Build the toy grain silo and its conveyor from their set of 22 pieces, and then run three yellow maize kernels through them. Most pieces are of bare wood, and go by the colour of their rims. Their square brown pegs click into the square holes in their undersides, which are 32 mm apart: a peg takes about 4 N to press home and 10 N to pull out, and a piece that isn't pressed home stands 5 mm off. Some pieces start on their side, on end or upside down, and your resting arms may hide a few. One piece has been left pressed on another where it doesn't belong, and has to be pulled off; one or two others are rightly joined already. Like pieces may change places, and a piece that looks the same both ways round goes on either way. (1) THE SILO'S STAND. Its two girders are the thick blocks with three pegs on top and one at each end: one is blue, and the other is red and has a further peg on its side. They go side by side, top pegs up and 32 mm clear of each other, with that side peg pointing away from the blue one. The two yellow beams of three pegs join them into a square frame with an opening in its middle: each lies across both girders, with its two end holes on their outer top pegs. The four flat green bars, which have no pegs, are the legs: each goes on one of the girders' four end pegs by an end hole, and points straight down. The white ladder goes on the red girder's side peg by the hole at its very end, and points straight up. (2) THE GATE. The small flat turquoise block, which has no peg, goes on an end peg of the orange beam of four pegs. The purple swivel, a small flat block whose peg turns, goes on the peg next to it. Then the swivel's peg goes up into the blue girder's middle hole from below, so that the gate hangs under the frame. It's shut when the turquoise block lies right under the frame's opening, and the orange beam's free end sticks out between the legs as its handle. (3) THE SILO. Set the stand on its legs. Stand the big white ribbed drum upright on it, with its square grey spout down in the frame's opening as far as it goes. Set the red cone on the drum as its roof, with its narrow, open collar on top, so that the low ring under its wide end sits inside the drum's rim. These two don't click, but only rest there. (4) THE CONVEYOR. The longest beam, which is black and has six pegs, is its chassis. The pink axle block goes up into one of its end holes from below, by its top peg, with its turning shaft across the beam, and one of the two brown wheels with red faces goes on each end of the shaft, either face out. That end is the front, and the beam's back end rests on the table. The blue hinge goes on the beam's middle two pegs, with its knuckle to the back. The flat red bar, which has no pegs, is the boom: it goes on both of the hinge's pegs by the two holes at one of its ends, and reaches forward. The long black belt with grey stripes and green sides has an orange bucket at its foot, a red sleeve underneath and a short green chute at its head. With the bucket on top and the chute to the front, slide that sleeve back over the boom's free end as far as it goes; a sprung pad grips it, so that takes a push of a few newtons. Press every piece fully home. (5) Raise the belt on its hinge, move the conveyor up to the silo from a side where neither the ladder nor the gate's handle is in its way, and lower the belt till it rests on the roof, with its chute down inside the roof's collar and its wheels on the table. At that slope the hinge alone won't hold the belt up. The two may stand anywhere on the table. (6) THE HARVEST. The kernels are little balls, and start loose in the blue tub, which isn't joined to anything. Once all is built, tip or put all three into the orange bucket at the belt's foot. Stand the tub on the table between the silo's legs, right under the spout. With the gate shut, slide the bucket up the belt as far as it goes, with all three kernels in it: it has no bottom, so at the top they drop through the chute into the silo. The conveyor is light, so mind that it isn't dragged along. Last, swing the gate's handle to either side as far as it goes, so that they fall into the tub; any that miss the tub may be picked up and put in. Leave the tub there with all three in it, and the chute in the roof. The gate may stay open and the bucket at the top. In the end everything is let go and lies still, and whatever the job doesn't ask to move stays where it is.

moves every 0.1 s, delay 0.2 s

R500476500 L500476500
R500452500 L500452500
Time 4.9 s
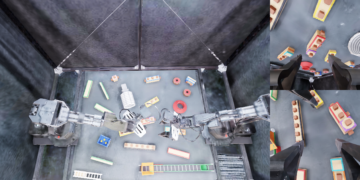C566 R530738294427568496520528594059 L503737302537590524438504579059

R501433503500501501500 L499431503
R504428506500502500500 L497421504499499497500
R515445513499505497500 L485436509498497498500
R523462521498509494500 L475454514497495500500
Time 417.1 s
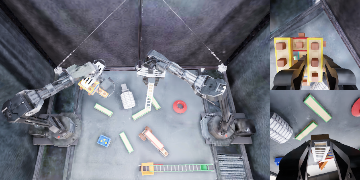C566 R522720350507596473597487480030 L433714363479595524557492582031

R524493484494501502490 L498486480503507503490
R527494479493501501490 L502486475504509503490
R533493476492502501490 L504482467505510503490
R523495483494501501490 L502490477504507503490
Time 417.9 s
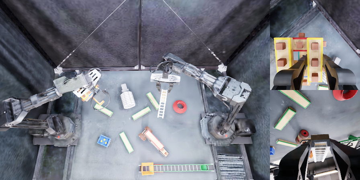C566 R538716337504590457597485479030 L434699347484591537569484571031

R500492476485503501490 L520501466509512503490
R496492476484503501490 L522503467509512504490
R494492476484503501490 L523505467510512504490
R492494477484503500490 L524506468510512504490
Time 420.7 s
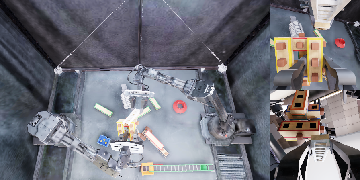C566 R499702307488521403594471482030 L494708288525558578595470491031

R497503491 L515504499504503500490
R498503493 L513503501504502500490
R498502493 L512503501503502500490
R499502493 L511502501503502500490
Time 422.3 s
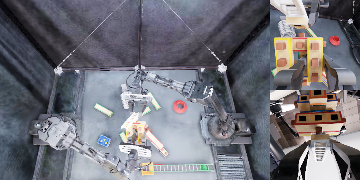C566 R497704302488520403594471482030 L504712286530554579594471484031

hold
R500502498499499499490
R500503496
R500502496
R500502498
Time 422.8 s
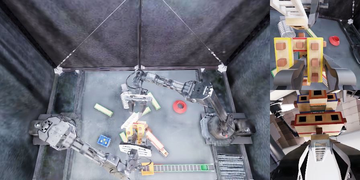C566 R497705302489519403594470483030 L504712286530553579594471484031

hold
hold
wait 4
R500501498
R500502498
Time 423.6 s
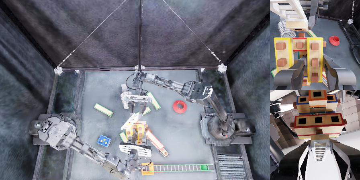C566 R497705301489519402594470484030 L504712286530553579594471484031

R500502497
R500501497
R500501497
R501501497
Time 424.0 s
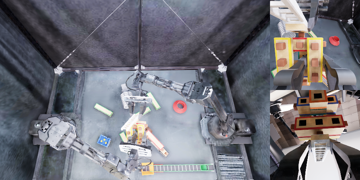C566 R497706301489519402594469484030 L504712286530553579594471484031

R501501497
R501499498
R500498498
R501498497
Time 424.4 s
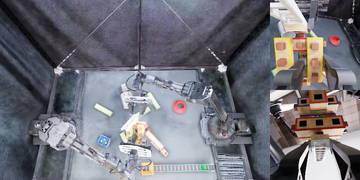C566 R497707300489518402594469483030 L504712286530554579594471484031

R501498497 L500498502
R501498497 L500498502
R501499498
R500498498
R501498498
R500499498
R500499498
R500499498
R500499498
R500499498
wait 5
R500499498
R500497497
R500497497
R500498498
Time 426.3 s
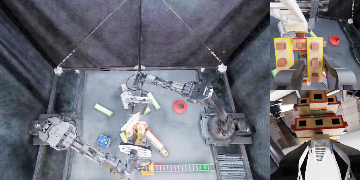C566 R498706300489519402594470483030 L504712286530553579594471484031

R499495501
R500495500
R500495500
R500495500
R500496500
R500495500
R500495500
R500496500
R500496500
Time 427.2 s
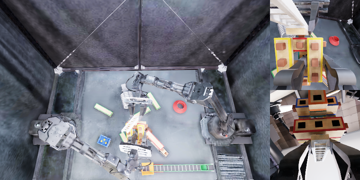C566 R498706299490520403594469484030 L504711286530553579594471483031

R499497500
R500497500 L500503500
R500497500 L499502500
R500497500 L500503500
R499497500 L500503500
R500498501 L500503500
R500498500 L500503500
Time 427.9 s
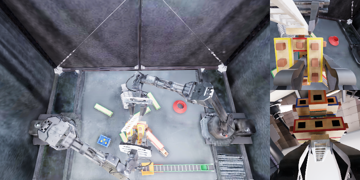C566 R498706299489520403594469483030 L504711286530553579594471483031

L500504500
L500503500
L500503500
L499503500
R501502500500499499490 L500503500
R502505499 L500503500
R501507496 L500503500
R501508494 L500502501
R502509492 L499502501
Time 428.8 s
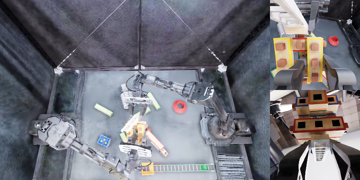C566 R498705299489519402594469484030 L504711286531553579594471483031

R502510490 L499502501
R502509491
R502509489
R502511487 L499500503
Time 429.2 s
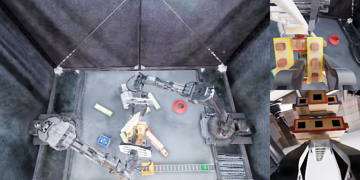C566 R498706298488518402594469482030 L504711285531554578594471483031

R502512484501497499490 L499500503
R502513483501497499490 L499499503
R502514482501497498490 L500498503
R502514480501496498490 L500498504
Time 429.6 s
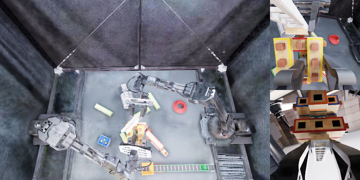C566 R498707298486518403594470481030 L504712285531554578594471483031

R502514482501496498490 L500497506
R503514481501496498490 L500496508
R500500500500500500490 L500496508
R500500500 L500497508
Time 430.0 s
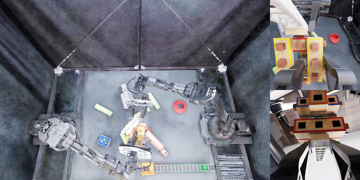C566 R498707297485518403593471480030 L504712284531555578594472482031

L500497508
R500502498 L501496508
R500503499 L500497508
R500505499503497499490 L500497508
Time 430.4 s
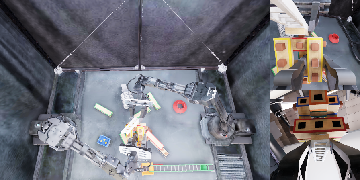C566 R498707297485518403594471480030 L504712284531555578594472482031

R501508498505494497490 L501497508
R501511496505495497490 L500497508
R500514493502496498490 L500498507
R500516489501497498490 L499499506
R500518487501497498490 L500498506
